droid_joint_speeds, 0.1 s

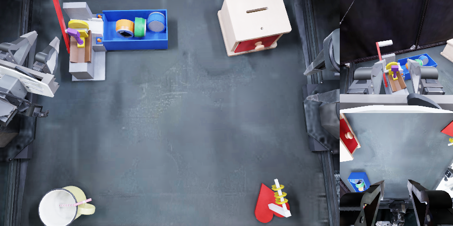R joints -11 -45 30 5 78 -10, 19 -254 289, 0 43 -90, -100 1 1, 39. L joints -21 -34 62 71 81 61, 145 258 235, 88 -32 -34, -33 -94 3, 43. Camera -108 3 744, 18 0 -98, -2 -100 0

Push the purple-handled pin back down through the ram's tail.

done
